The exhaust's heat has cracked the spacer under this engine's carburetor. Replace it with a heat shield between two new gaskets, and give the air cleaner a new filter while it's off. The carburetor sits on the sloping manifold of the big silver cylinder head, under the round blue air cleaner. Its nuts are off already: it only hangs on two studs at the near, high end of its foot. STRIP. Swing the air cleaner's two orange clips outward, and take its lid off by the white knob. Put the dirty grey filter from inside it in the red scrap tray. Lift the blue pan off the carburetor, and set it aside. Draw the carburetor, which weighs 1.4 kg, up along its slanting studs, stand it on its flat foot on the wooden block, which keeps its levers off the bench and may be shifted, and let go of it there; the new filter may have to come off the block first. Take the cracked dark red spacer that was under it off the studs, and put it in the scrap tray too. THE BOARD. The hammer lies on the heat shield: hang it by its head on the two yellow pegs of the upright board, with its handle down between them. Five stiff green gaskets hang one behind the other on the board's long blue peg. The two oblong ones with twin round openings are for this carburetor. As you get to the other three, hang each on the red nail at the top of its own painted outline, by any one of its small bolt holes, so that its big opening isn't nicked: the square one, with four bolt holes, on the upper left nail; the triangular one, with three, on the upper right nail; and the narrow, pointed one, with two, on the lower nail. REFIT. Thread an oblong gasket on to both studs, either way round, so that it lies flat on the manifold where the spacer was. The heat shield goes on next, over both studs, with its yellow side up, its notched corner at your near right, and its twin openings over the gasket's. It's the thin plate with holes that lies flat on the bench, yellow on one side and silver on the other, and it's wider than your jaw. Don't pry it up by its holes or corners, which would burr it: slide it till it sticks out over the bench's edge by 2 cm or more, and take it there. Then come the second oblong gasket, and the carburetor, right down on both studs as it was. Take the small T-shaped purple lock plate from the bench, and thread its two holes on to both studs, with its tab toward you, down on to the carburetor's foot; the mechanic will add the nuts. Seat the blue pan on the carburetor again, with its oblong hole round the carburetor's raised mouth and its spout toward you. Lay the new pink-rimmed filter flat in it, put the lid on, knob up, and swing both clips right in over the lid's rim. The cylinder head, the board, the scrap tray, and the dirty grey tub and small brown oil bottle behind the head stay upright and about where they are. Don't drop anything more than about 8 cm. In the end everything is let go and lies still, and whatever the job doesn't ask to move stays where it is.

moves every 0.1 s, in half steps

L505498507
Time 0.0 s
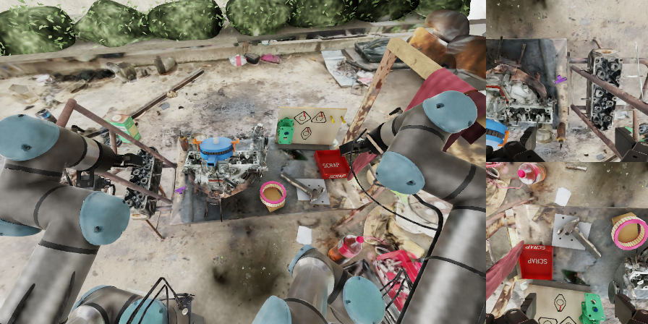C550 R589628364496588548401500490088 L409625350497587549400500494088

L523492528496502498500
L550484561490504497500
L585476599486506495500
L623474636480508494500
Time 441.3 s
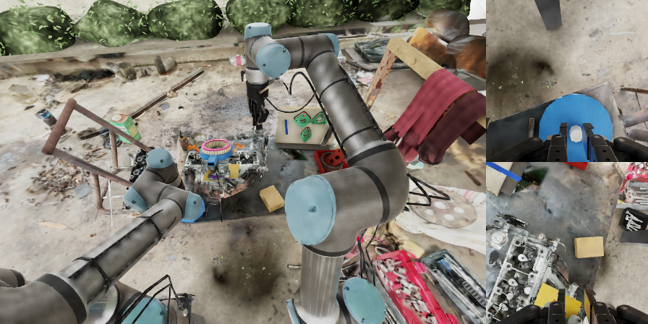C550 R513633403502599487535487407025 L433703357501600500403500526020

R704432471521598516500
R726434445524614520500
R735442420528628523500
R686458430522604518500
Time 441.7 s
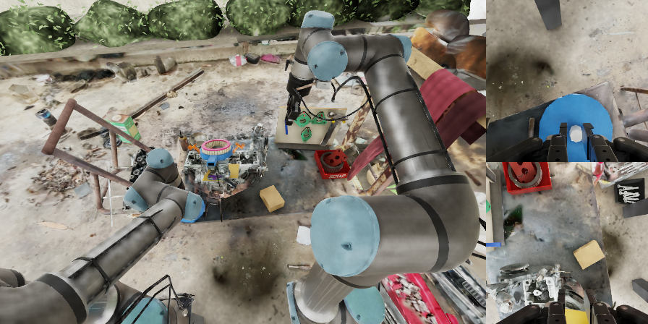C550 R544623397489599501483499401025 L433703357501600500403500526020

R694466406526618521500
R688482388530626525500
R687496369534636527500
R676512360535642530500
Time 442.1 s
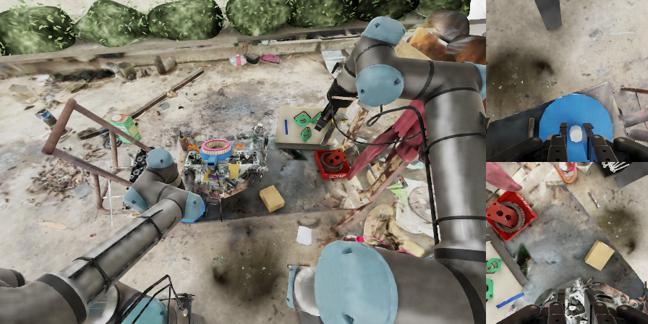C550 R567620385485597519436506423025 L433703357501600500403500526020

R654530364535638530500
R627542376534626527500
R599548395532610523500
R574548417526588519500
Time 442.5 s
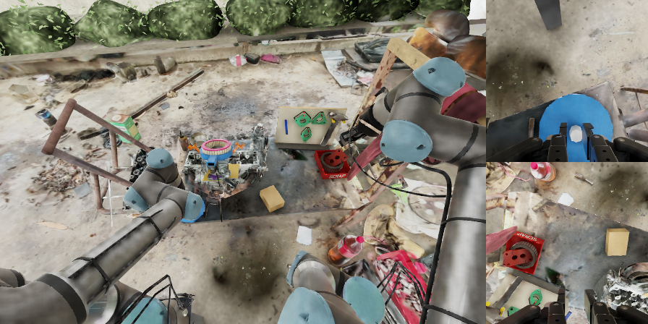C550 R584624369490591540406504468025 L433703357501600500403500526020

R552538443519564514500
R532528465513540509500
R518516480507524507500
R509508491504512504500
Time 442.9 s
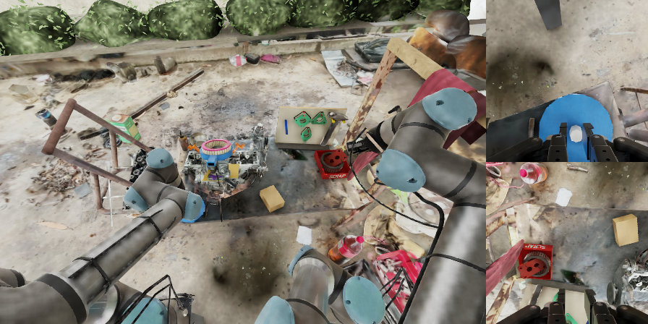C550 R589628364495588547401501488025 L433703357501600500403500526020

R505504494502506502500
hold
hold
hold
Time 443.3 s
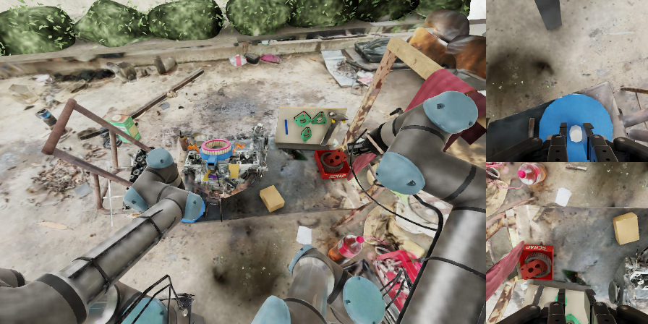C550 R589628363496588548400501490025 L433703357501600500403500526020

hold
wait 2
L499510506500500500508
L501520514500500500508
L501520514500500500508
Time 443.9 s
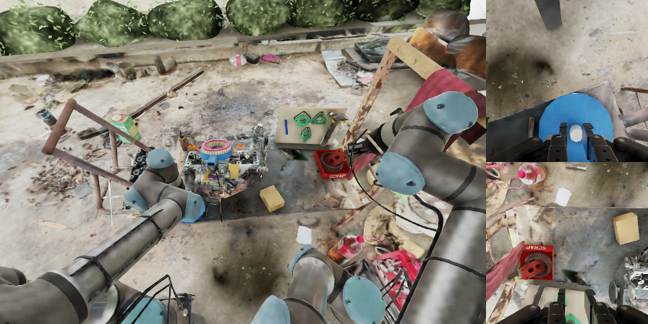C550 R589628363496588548400501490025 L433704357501600500403500526023

L500526520500500500519
L500530522500500500513
L501534526500500500510
L502532524500500500510
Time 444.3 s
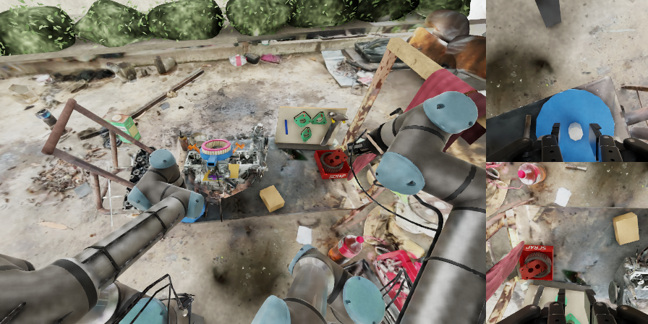C550 R589628363496588548400500490025 L433707359501600500404500526036

L502532524500500500508
L502532522500500500505
L502532522500500500505
L500530520500500500506
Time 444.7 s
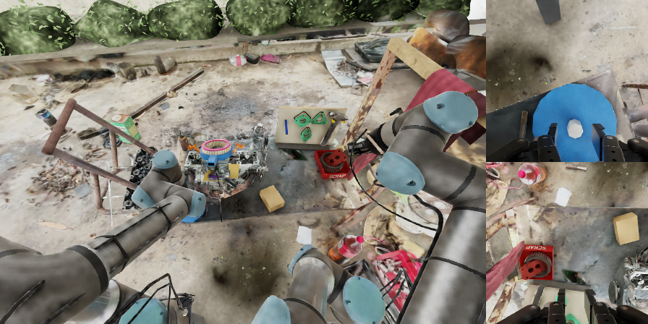C550 R589628363496588548400501490025 L433711362500600500404500526043

L500528518
L500526516
L501524512
L501524510
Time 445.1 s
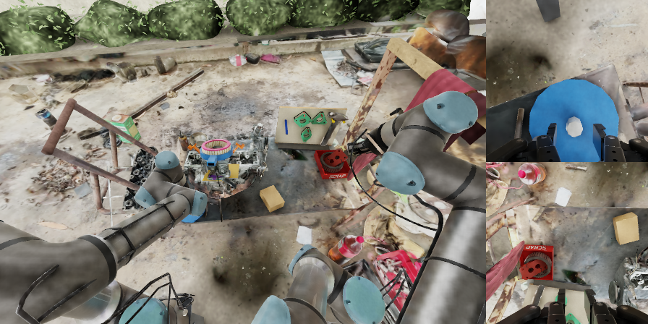C550 R589628363496588548400501490025 L433714364500600500404500526044

L499522508
L499522506
L500520504
L500518504
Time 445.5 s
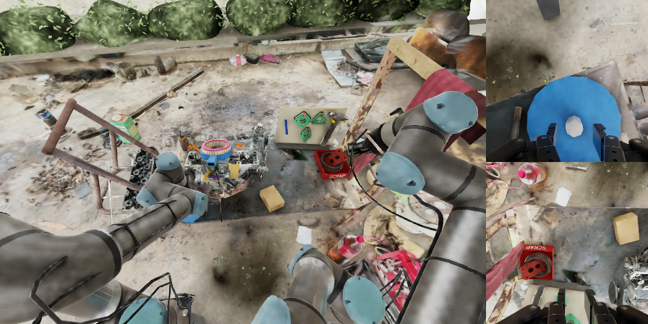C550 R589628363496588548400501490025 L433717365501600500404500526044

L500516504
L500514502
L498514502
L498512500
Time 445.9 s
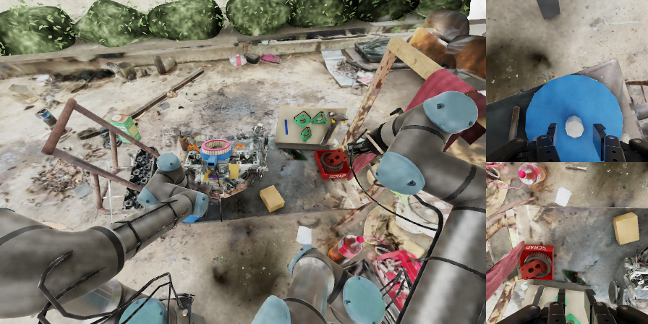C550 R589628363496588548400501490025 L434718365501600500404500526044

L498512500
L498510500
L500510500
L500510500
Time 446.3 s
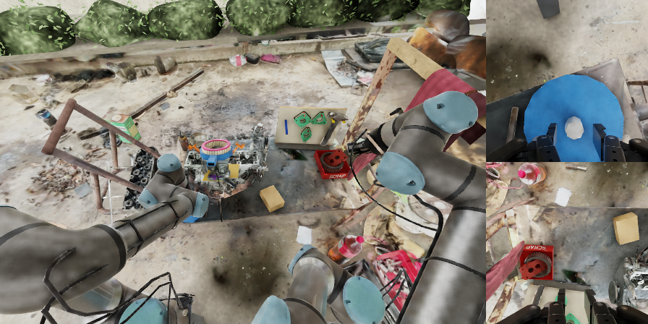C550 R589628363496588548400501490025 L433720366501600500404500526044

L500510500
L500510500
L500510500
L500510500
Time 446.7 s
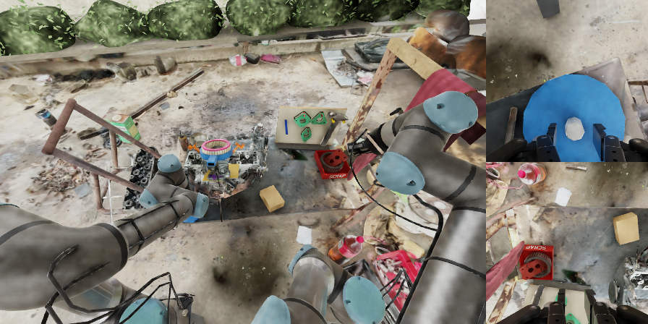C550 R589628363496588548400501490025 L433721366501600500404500526044

L500510498
L500510498
L500508498
L500506500
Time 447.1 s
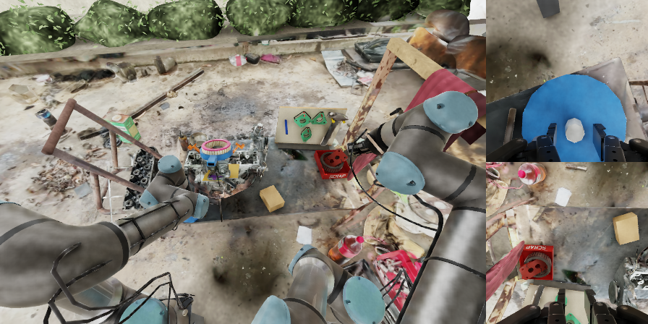C550 R589628363496588548400501490025 L433722366501600500404500526044

hold
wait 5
L500504500
L500510500
L500516500
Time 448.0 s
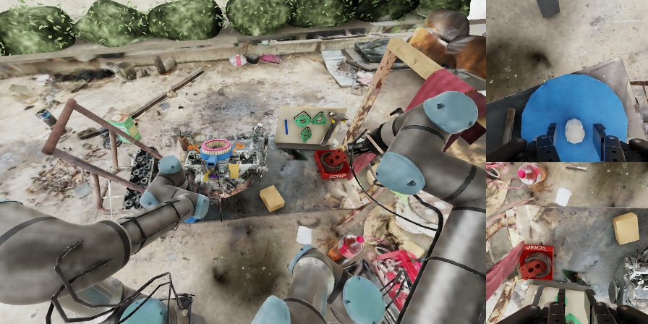C550 R589628363496588548400501490025 L433722366500600500404500526044

L500520500
L500518500
L500516500
L500512500
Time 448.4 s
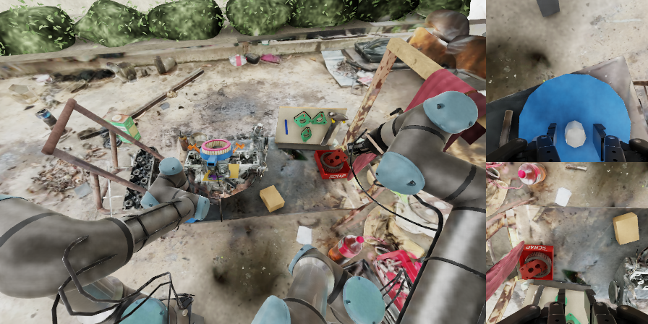C550 R589628363496588548400501490025 L433725366500600500404500526044

L500508500
L500506500
hold
L500502500500500500460
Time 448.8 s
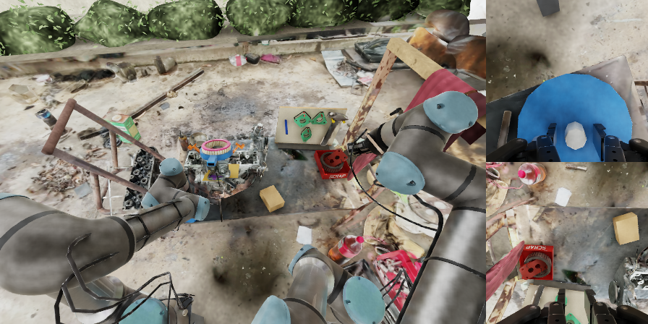C550 R589628363496588548400501490025 L433725366500600500404500526044

L500500500500500500460
L500500500500500500460
hold
L500500500500500500467
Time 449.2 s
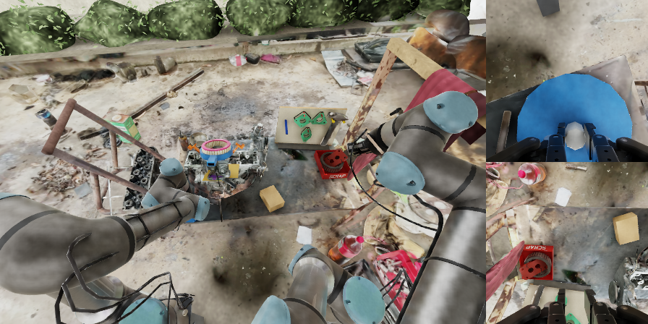C550 R589628363496588548400501490025 L433726366500600500404500526025

L500500498500500500476
L500500498500500500476
L500500498500500500476
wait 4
L498492496
L495484493
L489476487
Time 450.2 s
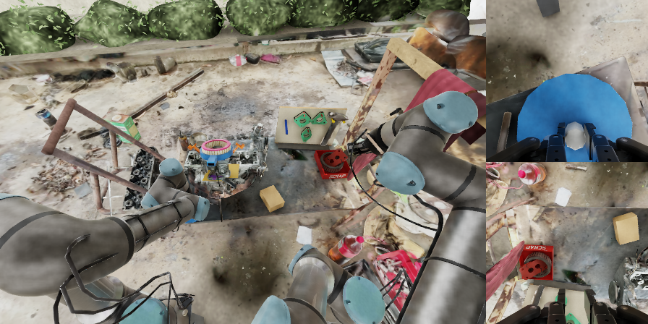C550 R589628363496588548400501490025 L433725365500600500403500526025

L486470483
L484470480
L480468476
L478468474
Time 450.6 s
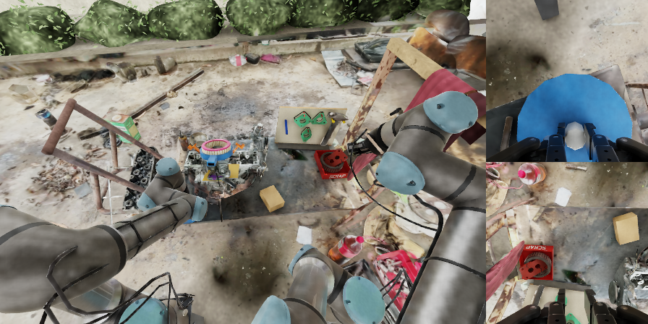C550 R589628363496588548400501490025 L432722363500600500404500526025

L477468472
L477470472
L477470472
L482478478
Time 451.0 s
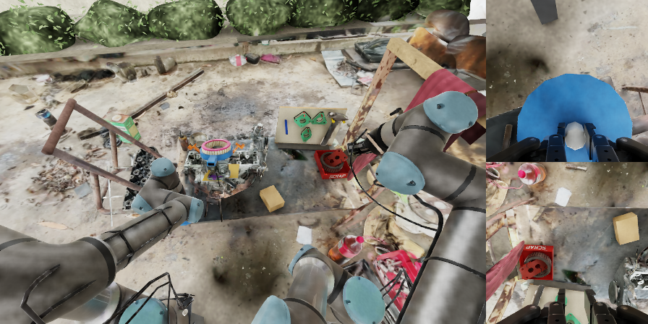C550 R589628363496588548400501490025 L429719360500600500404500526025

L487484485
L491490491
L494494495
L496496498
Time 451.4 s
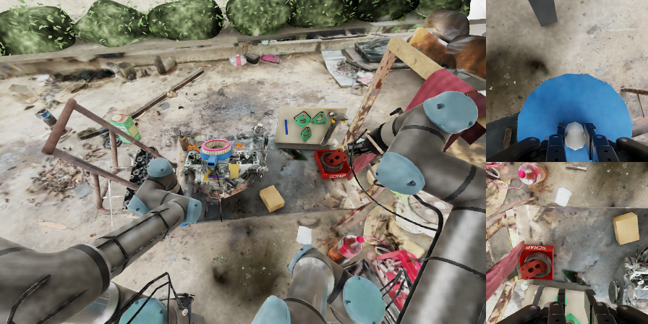C550 R589628363496588548400501490025 L428717358500600500404500526025

hold
hold
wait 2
L501488508
L500454522502494500490
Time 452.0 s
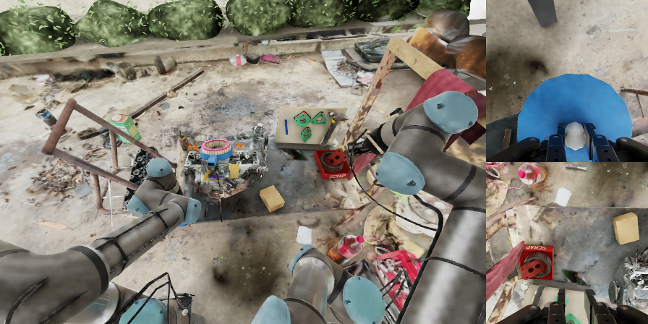C550 R589628363496588548400501490025 L427716358500600500403500526025

L496400542504488500490
L488336557506480499490
L478276558508472499490
L467228547508468499490
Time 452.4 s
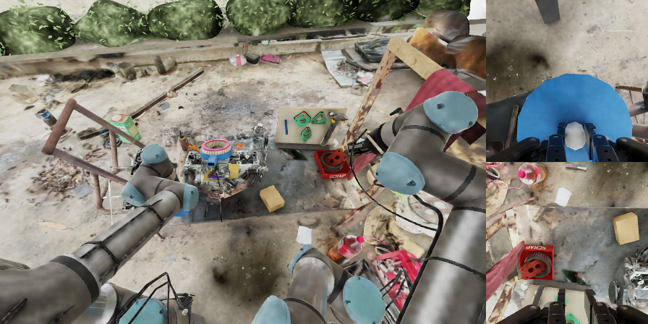C550 R589628363496588548400501490025 L426700364501600502402500519025

L471276531508474499490
L465264509508474499490
L461268488506476499490
L460276476506476499490
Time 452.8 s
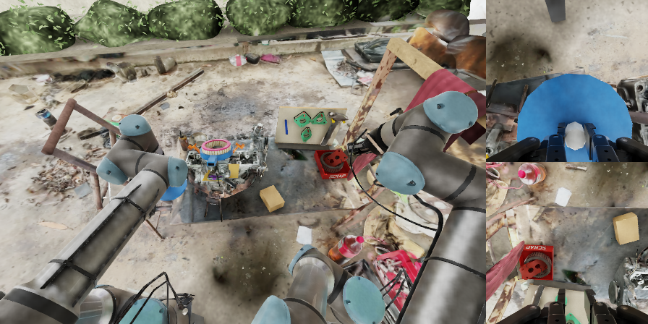C550 R589628363496588548400501490025 L422671366501600505400500508025

L467314471506480499490
L476370476504486498490
L486422483502492500490
L493458491
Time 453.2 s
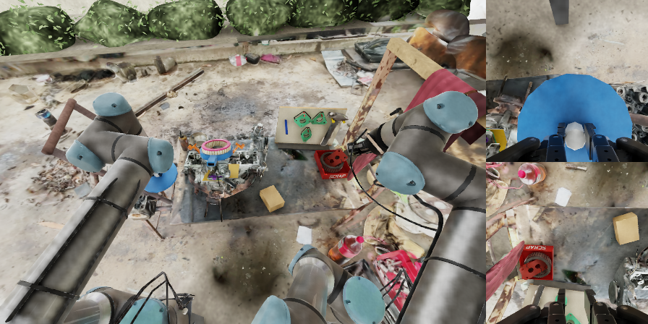C550 R589628363496588548400501490025 L419653363501600507400501502025

L496480496
L498490500
L498494500
L500498502
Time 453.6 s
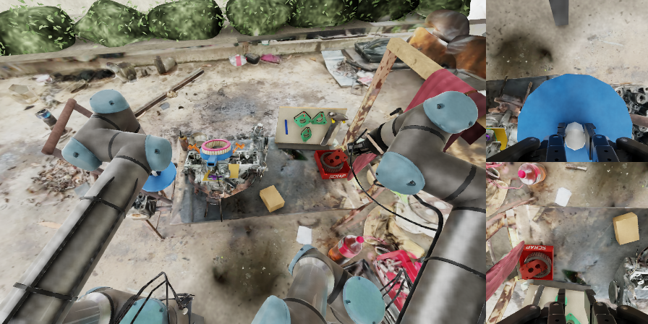C550 R589628363496588548400501490025 L419651363501600507400501501025

hold
hold
L504498504
L512492517496500498490
L527482535492502497490
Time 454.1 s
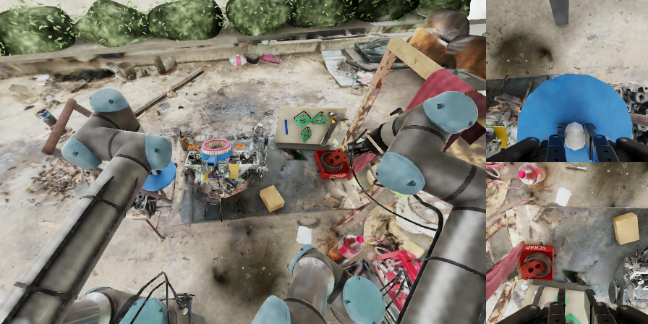C550 R589628363496588548400501490025 L419650364501600507400501501025

L545472557486502497490
L565464577482504496490
L585458597476504496490
L602458612472504495490
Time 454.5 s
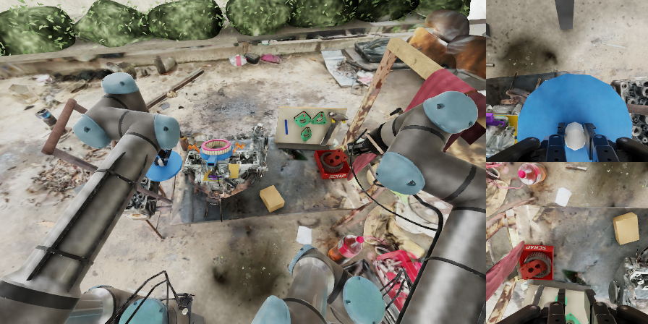C550 R589628363496588548400501490025 L425646372502600500400502502025

L617462624468504497490
L628470629466504497490
L638482628464504499490
L643494622464504499490
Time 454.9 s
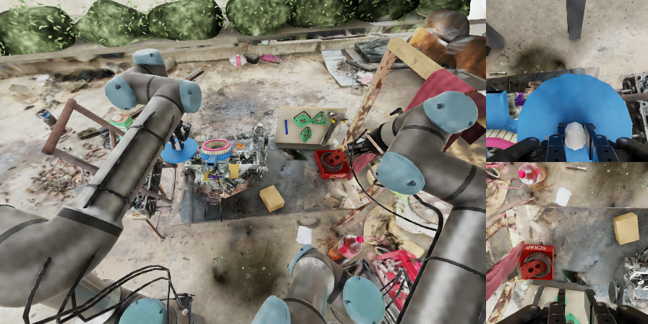C550 R589628363496588548400501490025 L440642387503599486400504503025

L646506615464504499490
L643518602464504501490
L634528589466502501490
L624534572468502501490
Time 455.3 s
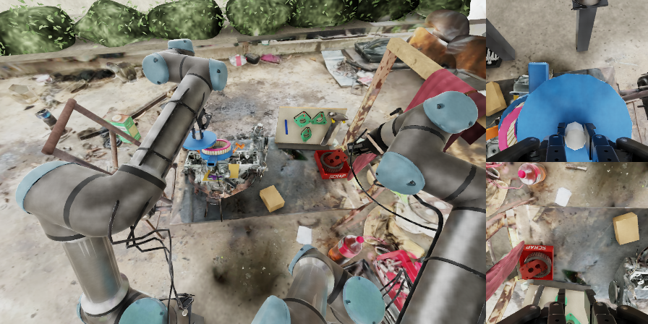C550 R589628363496588548400501490025 L456643400503596472400504504025

L607538557472502501490
L588536543478502502490
L566528528484502500490
L543520516490500501490
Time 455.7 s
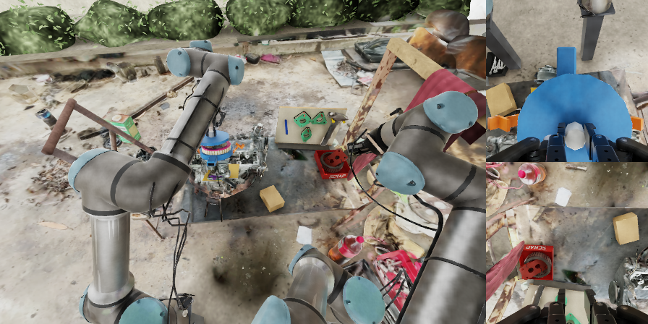C550 R589628363496588548400501490025 L467646406502593463400504504025

L525512508494500501490
L514508503
L508506501
L506504501
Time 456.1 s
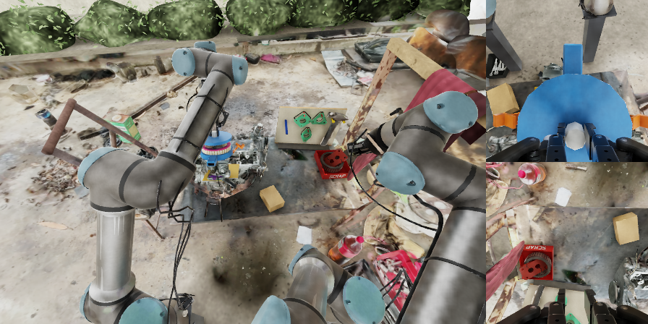C550 R589628363496588548400501490025 L469647407502592461400504504025

L504504500
hold
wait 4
L498506498
L498514496
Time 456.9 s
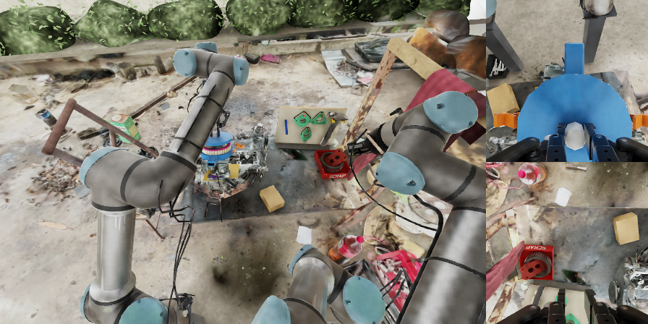C550 R589628363496588548400501490025 L470648407502592461400504504025

L499522492
L499526490
L499526488
L499526488
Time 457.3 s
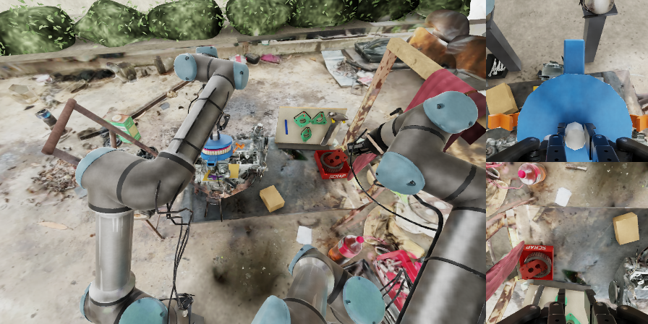C550 R589628363496588548400501490025 L470651406502592461400504504025

L501520490
L501516492
L501512494
L501508494
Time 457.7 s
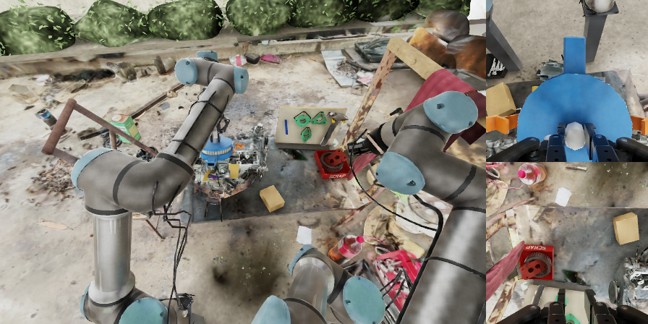C550 R589628363496588548400501490025 L470654405502592461400504504025

L500504496
hold
L500500498500500498514
L500498498500500500510
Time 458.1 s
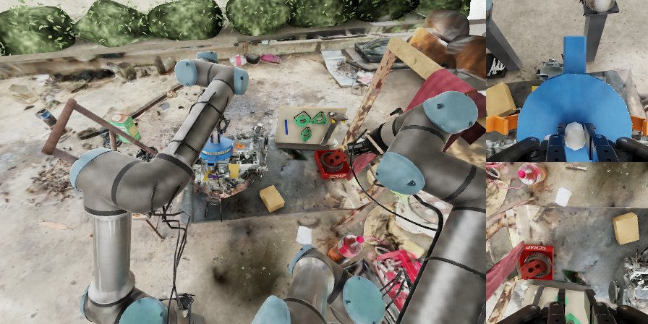C550 R589628363496588548400501490025 L470655405502592461400504504025

L498498498500500500510
L498498498500500500510
L498498498500500500509
hold
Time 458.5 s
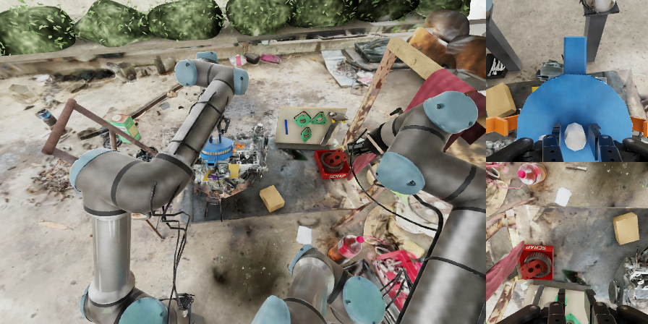C550 R589628363496588548400501490025 L470655405502592461400504504035

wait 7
L499490506
L499478510
L498468516500500500481
L500464518500500500481
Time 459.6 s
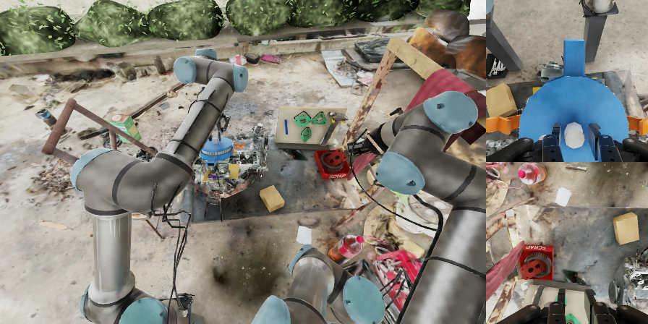C550 R589628363496588548400501490025 L470652405502592461400504504035

L500460520500500500481
L500470516
L498470516500500500476
L498468516498500500485
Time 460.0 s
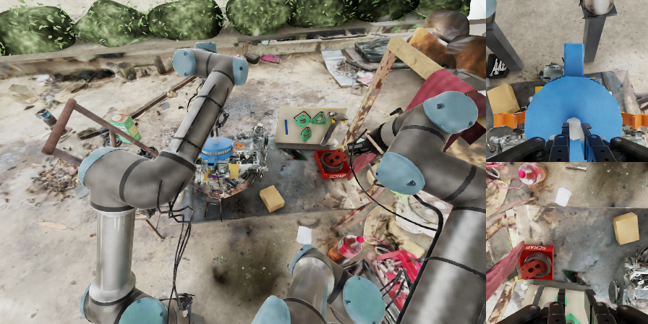C550 R589628363496588548400501490025 L470647407502592461400504504016

L499476514498500500485
L499482510498500500485
L499492506500500500495
L500498504
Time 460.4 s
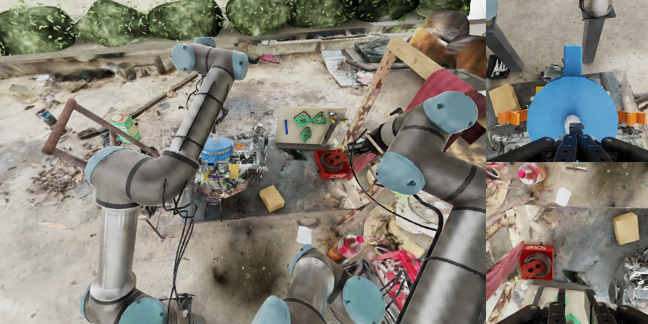C550 R589628363496588548400501490025 L469645409502592461400504504000

hold
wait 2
L522504502504500500500
L574514499512500501500
L641524492524500502500
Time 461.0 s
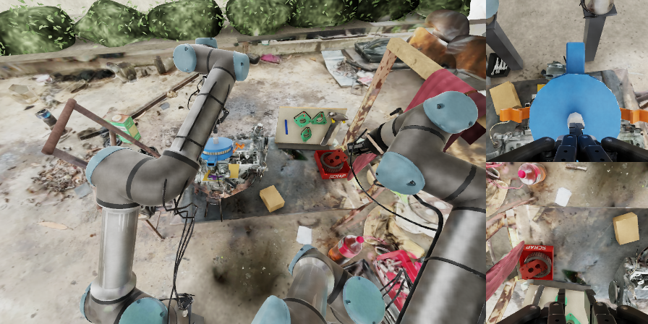C550 R589628363496588548400501490025 L472646409502593462400504504000

L701528477534500499500
L724530465538500498500
L701526461535500495500
L644518466524500496500
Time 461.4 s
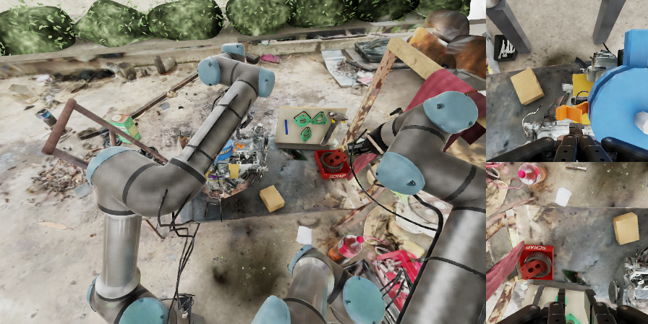C550 R589628363496588548400501490025 L496649407502597476400503504000

L589510474514500497500
L548504485508500499500
L523500490
L513498493
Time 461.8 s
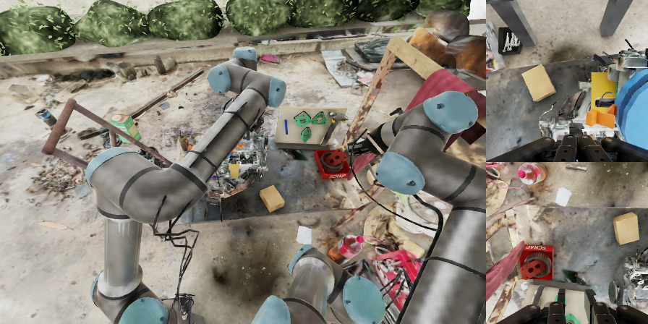C550 R589628363496588548400501490025 L504651405503598481400504504000

L507496495
L504496496
hold
hold
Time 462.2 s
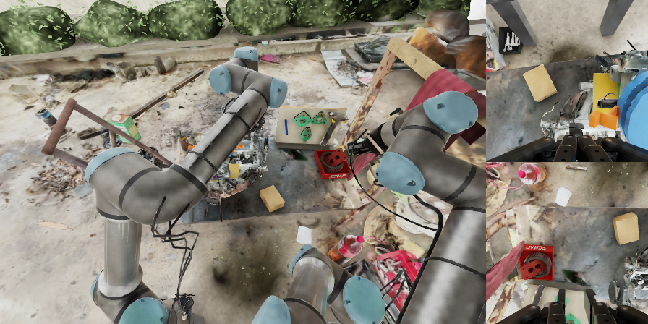C550 R589628363496588548400501490025 L505650404503598481400504504000

hold
L498510496
L499522492
L497532488
L500540484
L500540484
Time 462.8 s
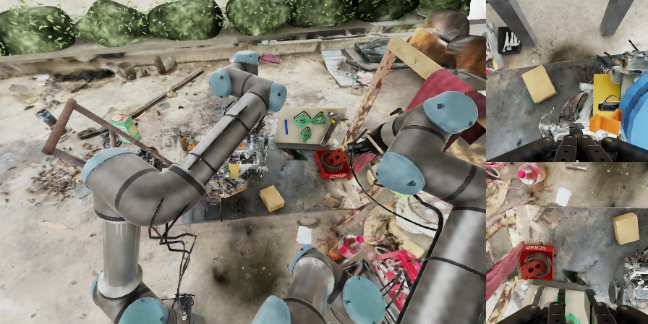C550 R589628363496588548400501490025 L505653403503598481400504504000

L498542484
L498542484
L497534488
L493526491
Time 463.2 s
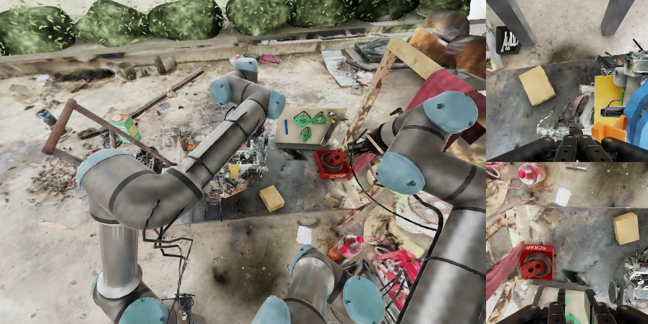C550 R589628363496588548400501490025 L504658401503598481400504504000

L489518493
L484506498
L480494504
L475484512
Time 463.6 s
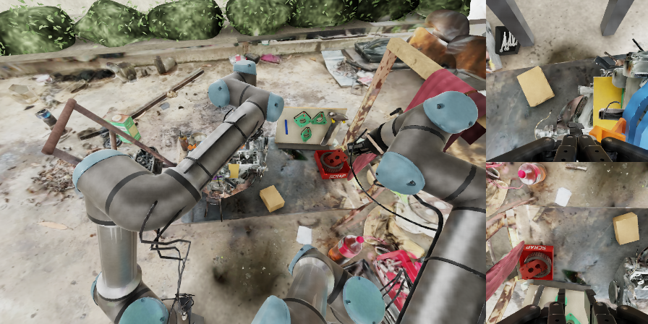C550 R589628363496588548400501490025 L503659400503598481400504505000

L470476515
L468472517
L466472517
L466480515
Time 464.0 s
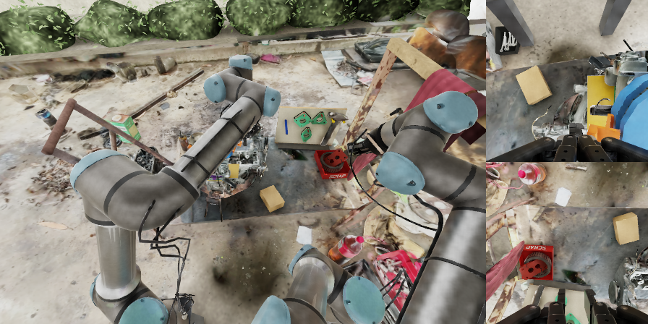C550 R589628363496588548400501490025 L500655402503598481400504505000

L469484513
L475490510
L481494508
L487498507
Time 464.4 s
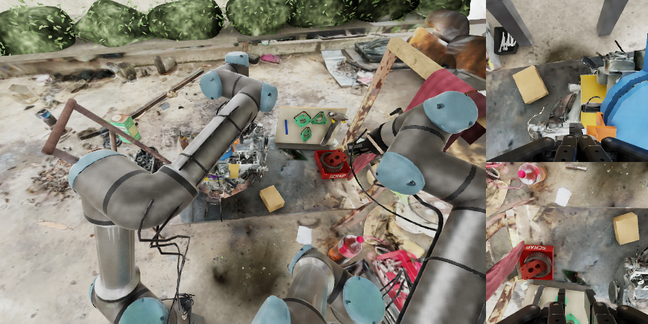C550 R589628363496588548400501490025 L497653403503598481400504505000

L491500505
L494502503
L496502504
L496504504
L496504504
L498504502
